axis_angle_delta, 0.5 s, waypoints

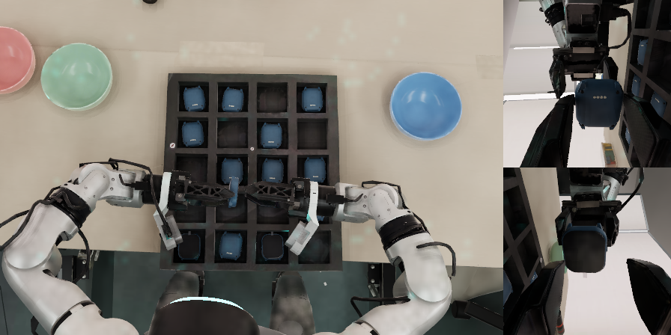R 254 -28 137, 4 100 0, 1 0 100, 48. L 247 11 129, -1 -100 -10, 2 10 -100, 38. Camera 102 -36 987, 22 1 -97, 6 -100 0

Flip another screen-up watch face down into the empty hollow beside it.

right position: 0.0 -3.5 -0.2; rotation: -1.00 -0.04 0.06 5.7; gripper: 4.8
left position: -0.4 -0.1 -1.0; rotation: 1.00 0.06 0.02 22.6; gripper: 2.5
